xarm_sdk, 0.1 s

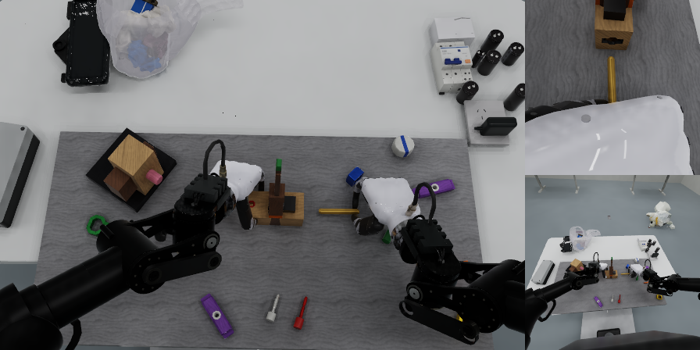R 440 -154 55, 8 63 -77, 100 -2 9, 9, tips -55 119 183, -63 156 202, -63 120 151, -83 124 141, -103 129 132. L 443 19 64, -23 -47 -85, 97 -16 -17, 52, tips 35 104 188, 38 190 198, 43 127 147, 64 131 139, 85 135 132. Camera 150 3 977, 36 1 -93, 2 -100 0
right.set_servo_cartesian([439.6, -154.0, 55.4, 173.4, -38.9, 92.7])
right.set_gripper_position(88)
right.move_thumb(-54.9, 118.6, 182.5)
right.move_index(-62.9, 156.1, 201.8)
right.move_middle(-63.2, 119.8, 150.6)
right.move_ring(-83.2, 124.3, 140.7)
right.move_little(-103.4, 129.4, 131.8)
left.set_servo_cartesian([443.1, 18.9, 64.0, -168.7, 29.4, 86.2])
left.set_gripper_position(487)
left.move_thumb(35.3, 104.3, 187.7)
left.move_index(37.6, 189.8, 197.6)
left.move_middle(43.0, 126.7, 146.7)
left.move_ring(64.4, 131.4, 139.5)
left.move_little(85.5, 135.1, 132.4)

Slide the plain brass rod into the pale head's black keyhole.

right.set_servo_cartesian([441.2, -146.0, 54.3, 173.1, -39.3, 92.8])
right.set_gripper_position(0)
right.move_thumb(-55.0, 118.1, 182.8)
right.move_index(-62.9, 156.2, 201.8)
right.move_middle(-63.1, 119.8, 150.6)
left.set_servo_cartesian([443.0, 19.1, 63.8, -168.7, 29.4, 86.2])
left.set_gripper_position(49)
left.move_thumb(35.1, 103.9, 187.7)
left.move_index(37.6, 189.3, 197.7)
left.move_middle(43.0, 126.7, 146.6)
